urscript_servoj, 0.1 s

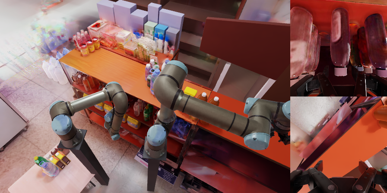R joints -22 -90 90 -106 -71 -39, 3 -901 754, 23 -36 -91, 93 37 9, 88. L joints 36 2 106 -268 -58 -11, 545 26 171, 90 -32 -31, 34 94 0, 60. Camera -480 -291 1541, 63 8 -77, 12 -99 0
servoj([-0.3813, -1.5766, 1.5743, -1.8471, -1.2325, -0.6775]) # right
rq_move(0) # right
servoj([0.6296, 0.0340, 1.8554, -4.6698, -1.0180, -0.1939]) # left
rq_move(80) # left

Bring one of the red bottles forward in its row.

servoj([0.6266, 0.0328, 1.8566, -4.6713, -1.0138, -0.1922]) # left
rq_move(82) # left
